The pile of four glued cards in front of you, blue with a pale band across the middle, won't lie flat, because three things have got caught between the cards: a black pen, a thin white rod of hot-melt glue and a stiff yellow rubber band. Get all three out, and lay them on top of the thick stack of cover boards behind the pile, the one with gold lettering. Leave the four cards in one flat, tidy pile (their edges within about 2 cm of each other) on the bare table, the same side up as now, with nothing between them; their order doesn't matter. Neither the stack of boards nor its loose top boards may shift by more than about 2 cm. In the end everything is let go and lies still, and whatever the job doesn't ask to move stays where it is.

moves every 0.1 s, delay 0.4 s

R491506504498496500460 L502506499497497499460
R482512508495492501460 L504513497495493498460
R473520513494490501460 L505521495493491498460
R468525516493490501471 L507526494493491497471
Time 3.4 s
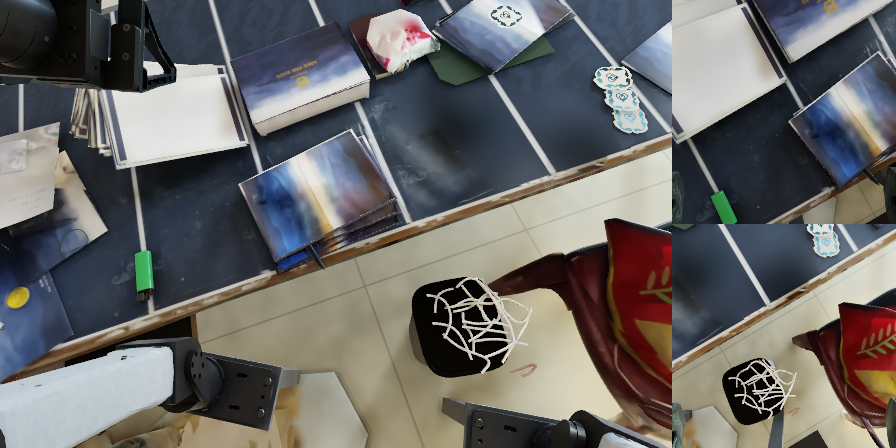C567 R579562297507588547598502482098 L443564320509589545599498485098

R467527517494492501479 L506526494494490498479
R479517513497496500494 L504515496498492498493
R480516515498497500500 L504512496499492499500
R477518516498497499500 L505513495499492498500
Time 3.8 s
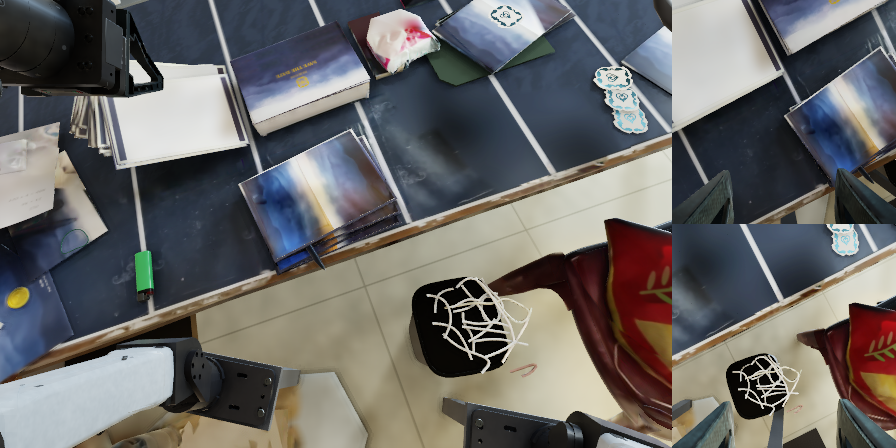C567 R571566300502590543600502492037 L445570319509592539599494490037

R469523519496495500500 L507519493497491498500
R478519515497497500500 L504514495497493499500
R480518516497497500500 L504514496498493499500
R477518516498497500500 L504516496498492499500
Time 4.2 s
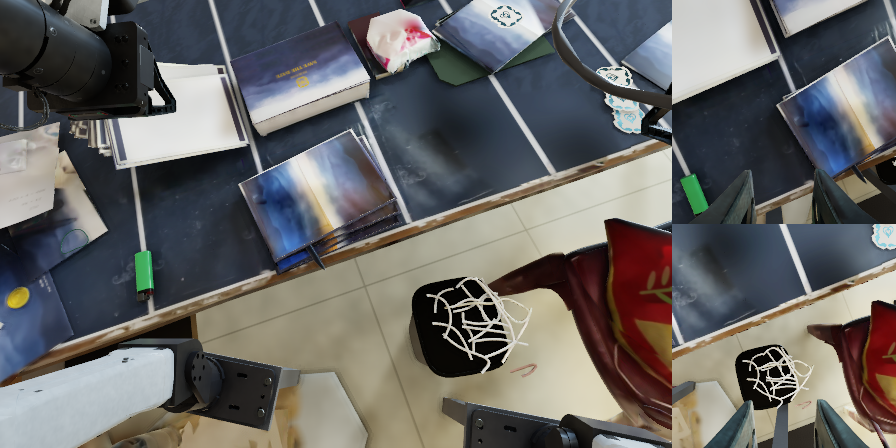C567 R563572303498592539600502499031 L447576318508593535600492497030

R468523518497494500500 L506523493496492498500
R476519514497496500500 L504515494497493499500
R478519515497497500500 L504513495498493499500
R476519516497496500500 L505515495498492499500
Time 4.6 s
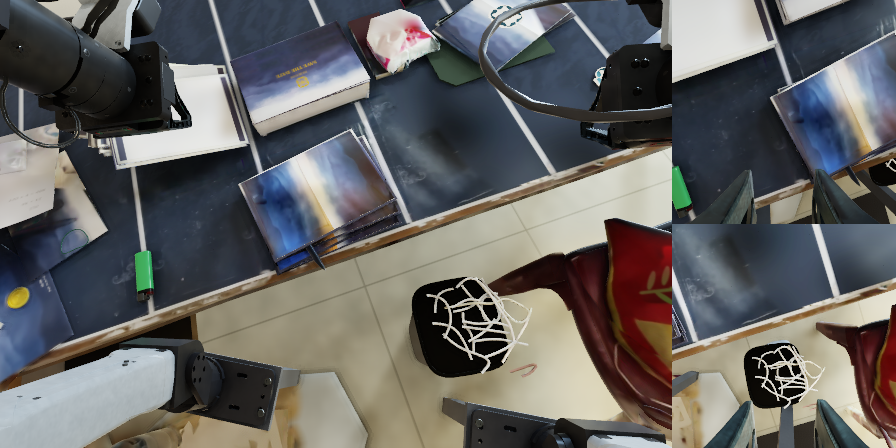C567 R555578308495593535600503506031 L449582317508595532600491504030

R468523518497494500500 L506522493496491498500
R476518514498495500500 L504515494497493499500
R476517515498496500500 L504514495498493499500
R474517515498496500500 L505516496497493499500
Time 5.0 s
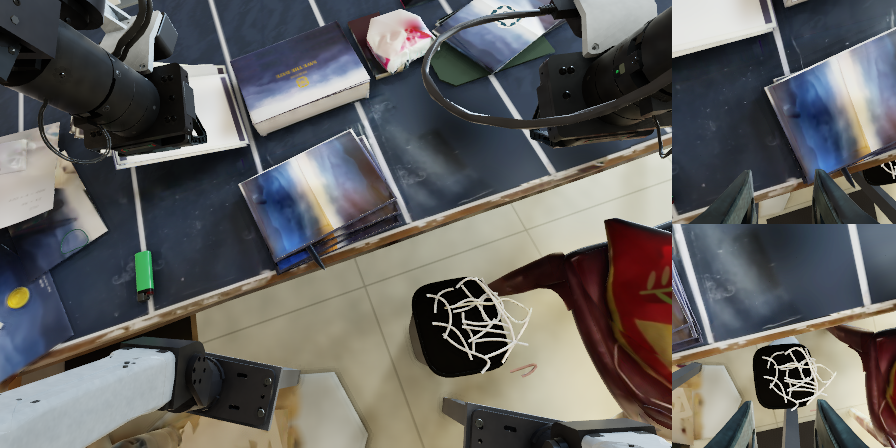C567 R546584312493595531599504512031 L450588316507596528599489510030

R466522518496494501500 L506523493495492499500
R474515515498495501500 L504516494496493499500
R475512517499495501500 L504518495496493499500
R472511518499495501500 L505520495496492499500
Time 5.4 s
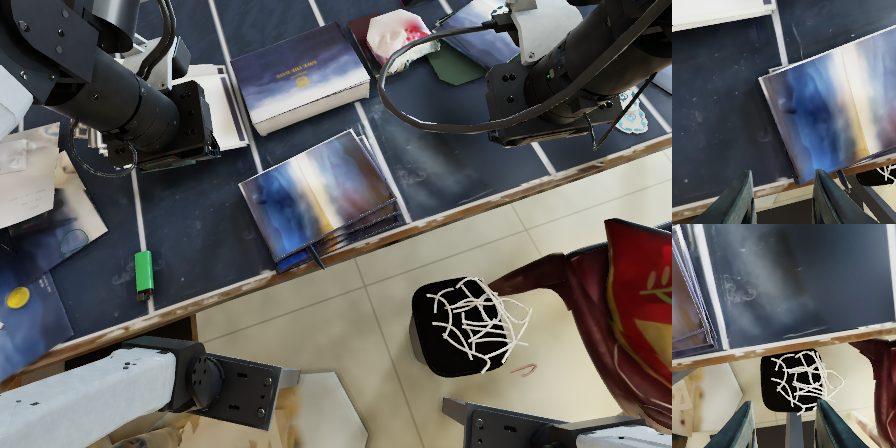C567 R538591316491596526598504519031 L452594314508597525598488516030

R464516521498493501500 L506526493494492499500
R472515515498495501500 L504520494495493499500
R473516513497495502500 L504520495495493499500
R471514514497494502500 L505521495495492499500
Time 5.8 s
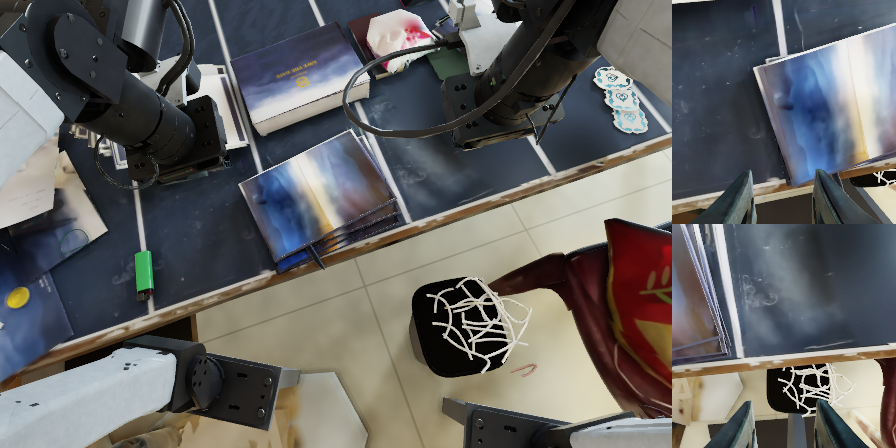C567 R530597320490597521597505525031 L454600313508597522597487523030

R463517518497492503500 L506527493493492498500
R470516511497494502500 L504521494494494499500
R472519509496494502500 L504521495495493498500
R472520510496493502500 L505521495495493498500
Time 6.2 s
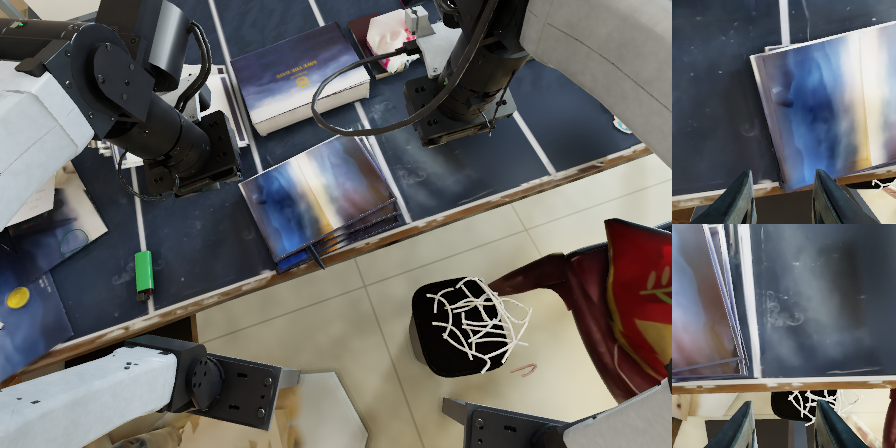C567 R521602325489598518595505531031 L456606312508598519595487529030

R468523514496492503500 L505526493493492498500
R473521508495493502500 L505521493493494498500
R479522504495492502500 L504518495494494498500
R484518503496493502500 L503515495495495498500
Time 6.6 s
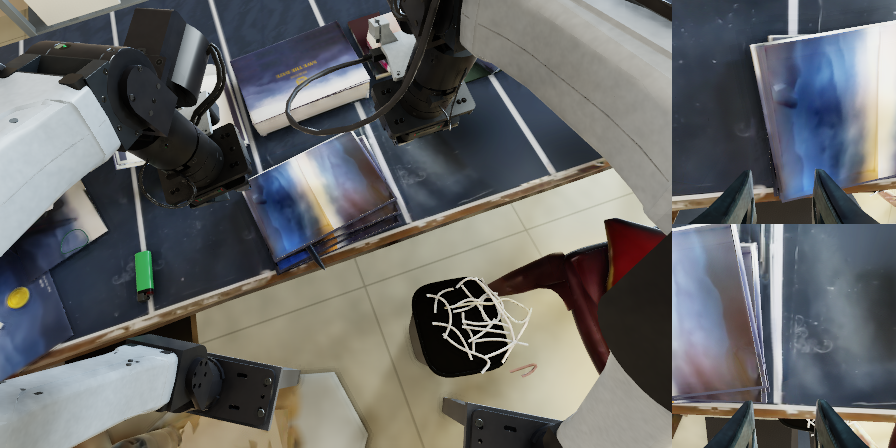C567 R513608329487598514593507536031 L456612311508598516592487536030

R486518503496492502500 L503516494495495498500
R487519502497493502500 L502516493494495499500
R487517501497493502500 L502514493494496499500
R488514500497494502500 L501511494495496499500
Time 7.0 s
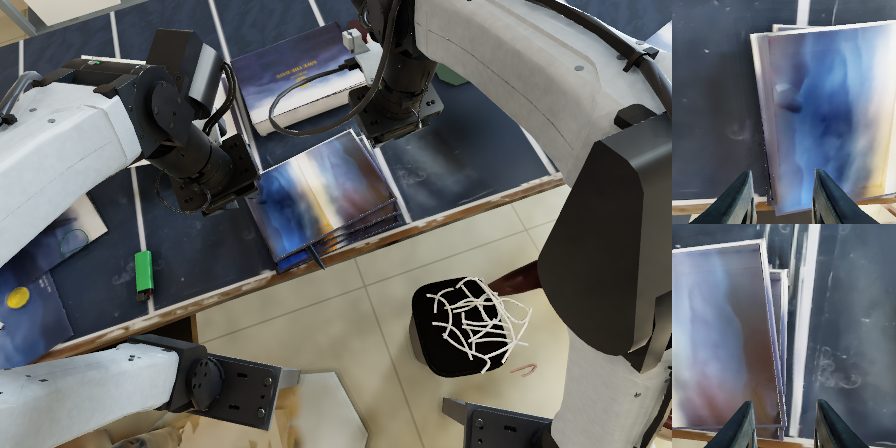C567 R507616332486599509591509541031 L457618311509599512590487541030

R490510500498495501500 L501509493495497499500
R492509500498496501500 L501508492496498499500
R493509499499497501500 L500508492496499500500
R493510499499497501500 L500510491496499500500
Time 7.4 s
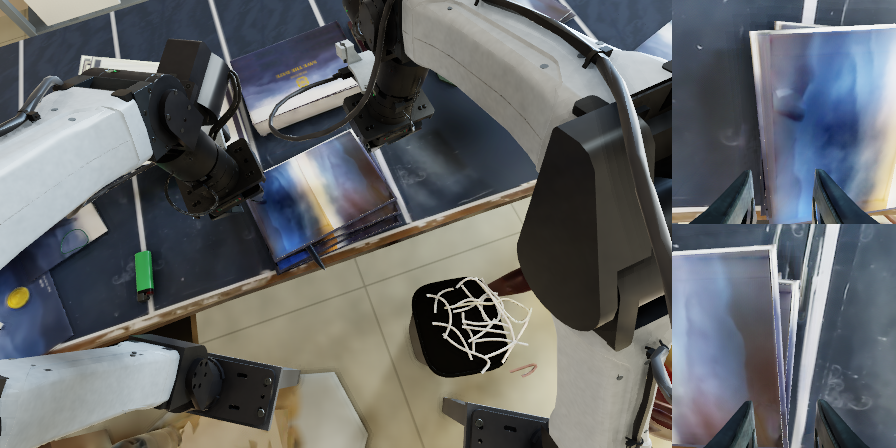C567 R505621333485599506589511545031 L458621312509599511588487545030

R494513498499497501500 L500509492496499500500
R495514496498498501500 L500508492496499500500
R495513494497498500500 L500507492496499500500
R496510494497498500500 L500505492496499500500
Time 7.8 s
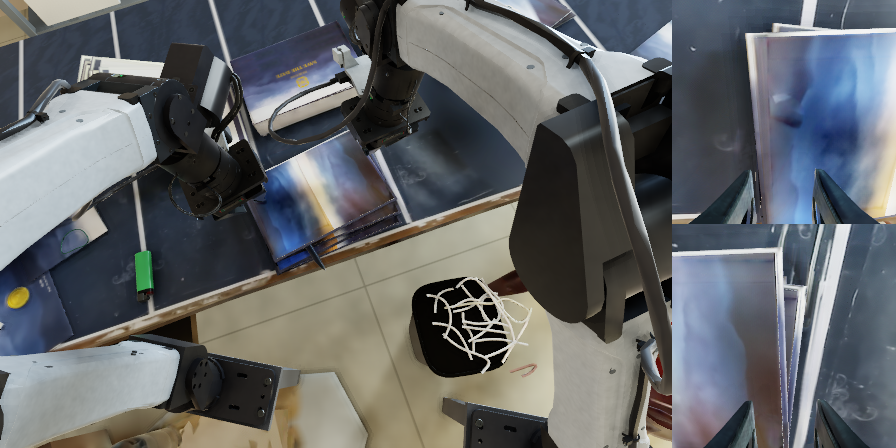C567 R504622334484599507588511546031 L458623312510599511588486546030

R495509495497498501500 L499505492495499500500
R496509494497498500500 L500504492495500500500
R496509494496498500500 L500504492495500500500
R497508494496498500500 L500503492496500500500
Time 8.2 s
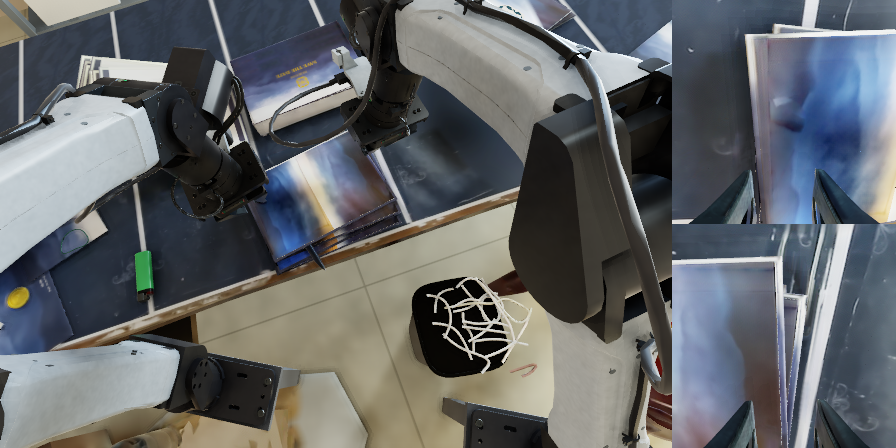C567 R504623334484598507588511546031 L458624312510599512588486546030

R498506495497498500500 L499502493497500500500
R500501497 L499501494
R500498498 L499501495
R500498499 L499500497
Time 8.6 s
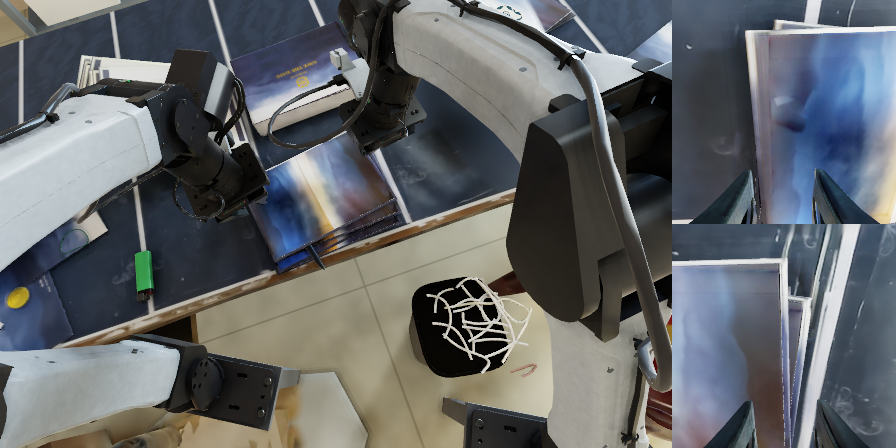C567 R503625333484599506588512547031 L458625311510599510588486546030

R500497499
R500497500
R500497501
R500497501
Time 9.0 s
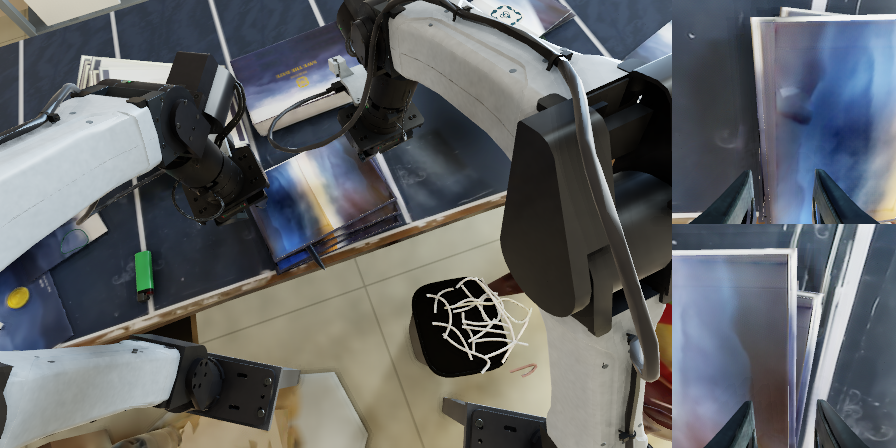C567 R503626333484599504587513548031 L458625310510599507588487547030

R500497501
R500497502
R500497501
R500497502
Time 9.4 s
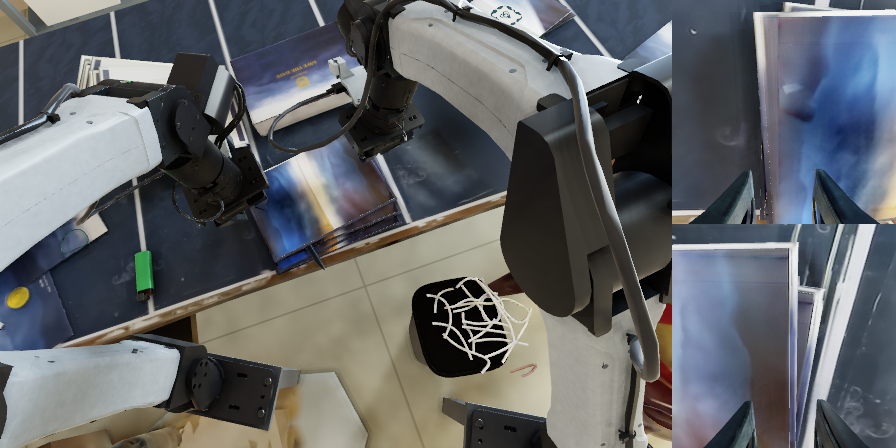C567 R503626332484599503587513548031 L458625310510599507588488547030

R500498502
R500498502
R500498501
R499498501
R500498501
R500498501
R500498501
R498503500 L501506499
R497508499 L501511498
R497511498 L501514499
R498511497 L501510503
R499510497 L502508506
R499510498 L502509505
R500512497 L502511504
R500512497 L502512503
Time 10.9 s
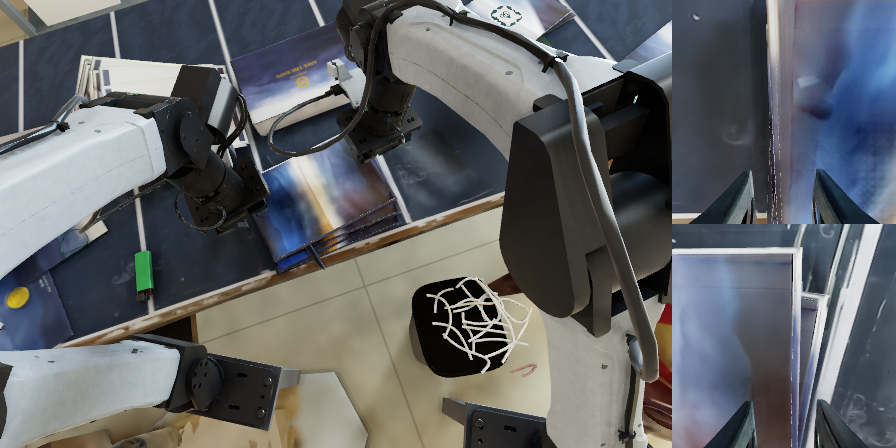C567 R502628332483599504587513548031 L458628308510599506588488547030

R500511497 L502510504
R500511497 L502509504
R500511497 L502508503
R500509497 L501507503
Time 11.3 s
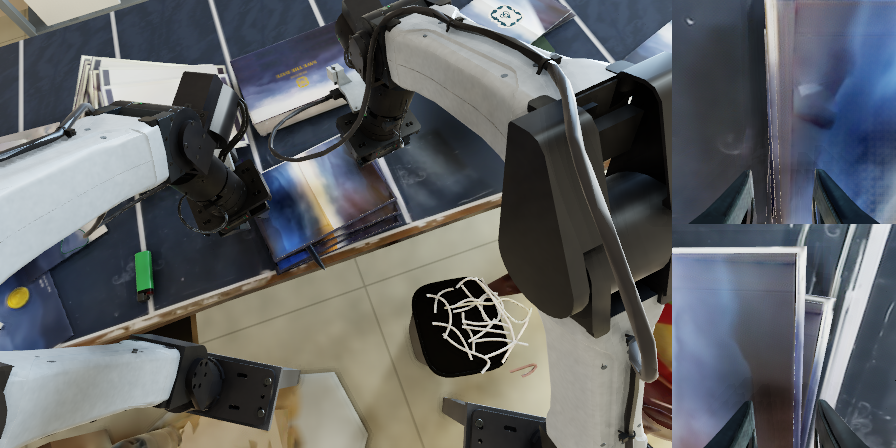C567 R502629332483598505586513549031 L458630308510599507588488547030

R501509496 L501505502
R501509496 L502504503
R501509496 L501504502
R501508496 L501504502
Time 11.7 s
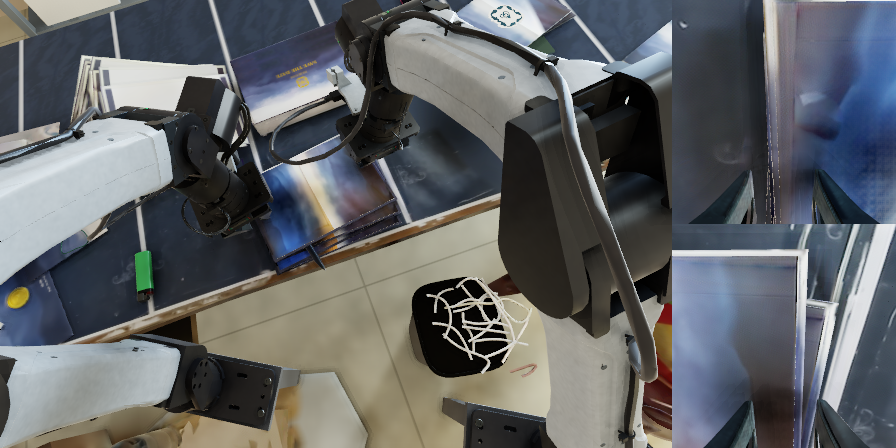C567 R501630333483598506586512549031 L458632308510599508588487547030

R501508496 L501503502
R501507497 L501502501
R501506497
R501506497
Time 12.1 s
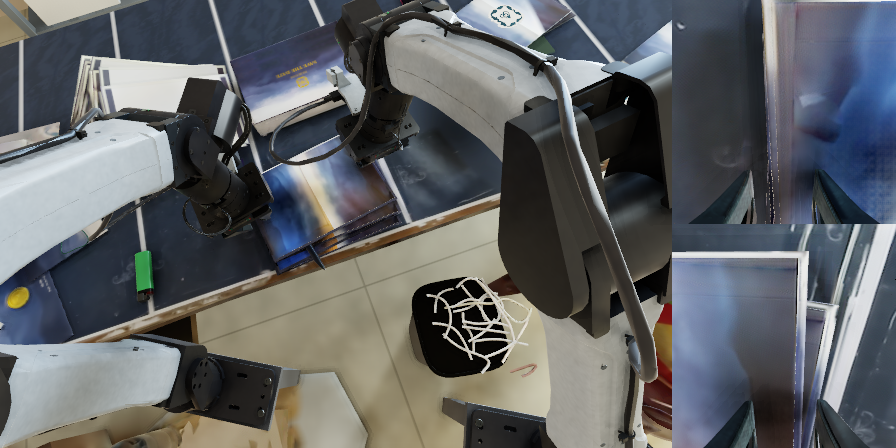C567 R501631333483598505586512549031 L458632309510599508588487546030

R501505497
R501505497
R501505497
R501505497
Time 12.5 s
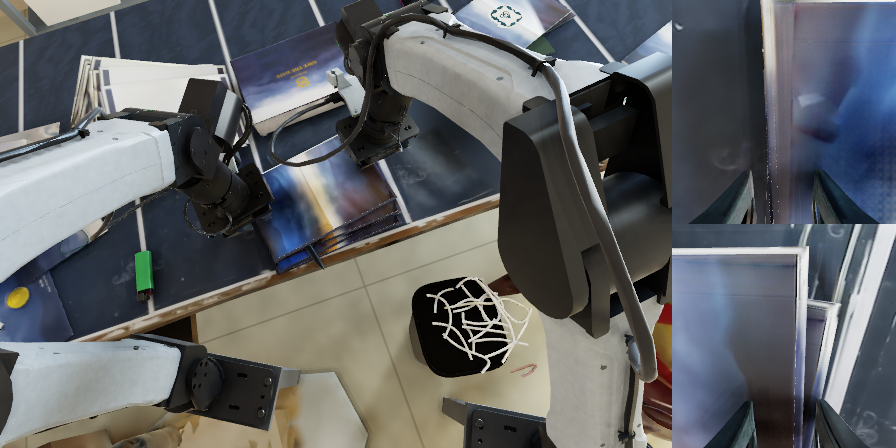C567 R501631332483598505587513548031 L458633309510599508588487547030

R501504497
R495504494497499501491 L506500505501500498491
R490504490496498504491 L512499510503500496491
R482503486494497507494 L518496516506501493495
R474502481493496509500 L523494522508501491500
R470499478492496511500 L528492527510502488500
R466498476491495513500 L532490531512503486500
R466495476490495513500 L532489531512503485500
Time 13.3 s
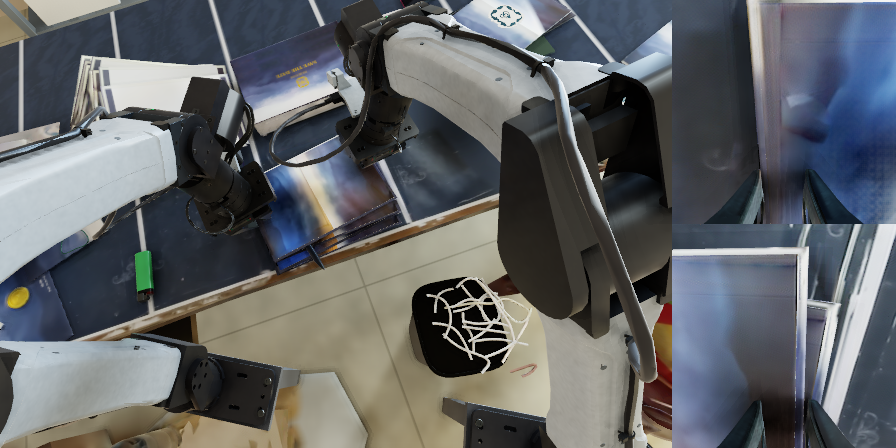C567 R501631332483598506587513548022 L459632309511599508587486547021

R467492476490495514500 L531488530513503484500
R467485480490495517500 L529483530515503482500
R467477485491495521500 L527478529516503479500
R468469487491495524500 L525472528518504477500
